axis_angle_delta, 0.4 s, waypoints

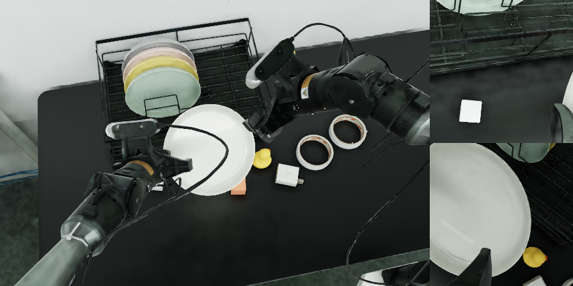R 342 -91 324, 42 33 -85, 61 -80 -1, 100. L 329 107 221, 51 -32 -79, -25 -94 22, 4. Camera 21 78 934, 40 -9 -91, -23 -97 0

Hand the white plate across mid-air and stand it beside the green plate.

right position: 0.1 0.1 -0.1; rotation: -0.18 0.32 0.93 0.4
left position: 1.0 -0.5 1.9; rotation: -0.41 -0.91 -0.04 3.7; gripper: 0.0
